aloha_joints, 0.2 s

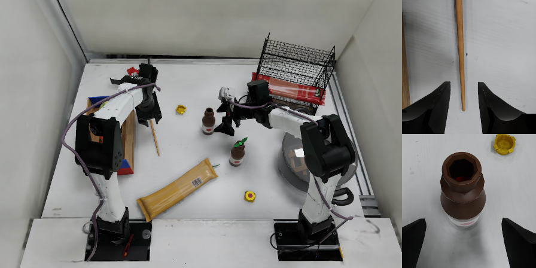R joints 21 111 69 2 -52 -36, 393 -23 87, 15 90 -41, 99 -15 3, 82. L joints -12 112 89 -52 -7 -26, 395 227 72, 28 6 -96, 27 -96 2, 31. Camera -155 46 951, 49 -1 -87, 0 -100 1
[-0.205, 1.948, 1.559, -0.907, -0.127, -0.461, 0.35, 0.373, 1.943, 1.201, 0.037, -0.903, -0.632, 0.93]

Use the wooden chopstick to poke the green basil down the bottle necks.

[-0.198, 1.969, 1.553, -0.903, -0.128, -0.464, 0.34, 0.373, 1.943, 1.201, 0.037, -0.903, -0.632, 0.94]
